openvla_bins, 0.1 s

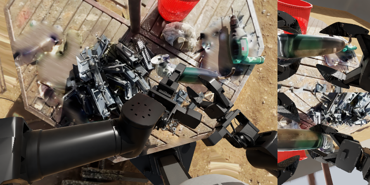R 207 -48 523, -60 -75 27, 9 -40 -91, 91. L 168 -79 534, 55 -54 63, -15 68 72, 62. Camera 752, 3 -3 -100

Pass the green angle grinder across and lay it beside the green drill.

125 124 129 128 128 128 255 128 128 128 128 128 128 58
